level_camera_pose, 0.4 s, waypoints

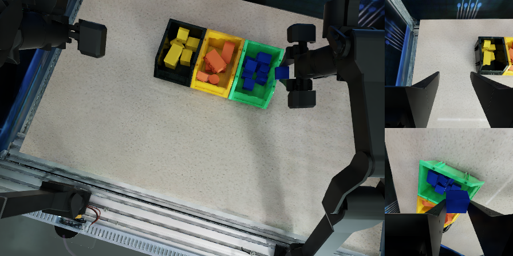R 233 589 267, -24 94 26, 4 27 -96, 28. L -250 488 318, 15 83 54, 96 0 -27, 50. Camera 750, 0 98 20, 100 0 0
R558647317476594526504527404028 L438622330515583554596500473050

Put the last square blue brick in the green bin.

R551659320478595521524526406021
